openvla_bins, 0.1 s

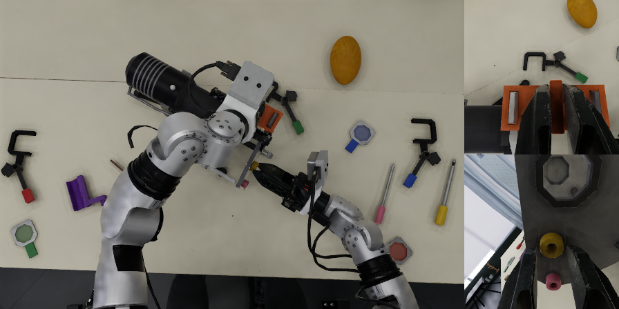R 51 29 752, -86 -50 11, 35 -42 84, 20. L 39 -87 679, 36 -42 83, 86 49 -12, 10. Camera 840, 0 -25 -97

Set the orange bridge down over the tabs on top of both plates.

128 128 128 128 128 128 59 128 127 127 130 129 127 0
